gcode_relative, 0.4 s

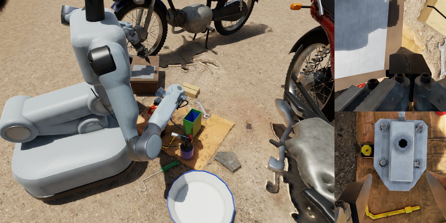R 238 -45 192, -16 38 -91, 85 52 7, 58. L 328 468 271, 44 -19 -88, 84 -26 48, 0. Camera -20 -871 1109, 24 66 -71, 94 -35 0

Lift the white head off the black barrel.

T1 G91 G1 X2.3 Y12.2 Z5.9 A-0.6 B3.0 C-2.7 S58.5
T2 G91 G1 X7.4 Y7.4 Z-9.8 A2.3 B1.3 C-3.5 S0.0
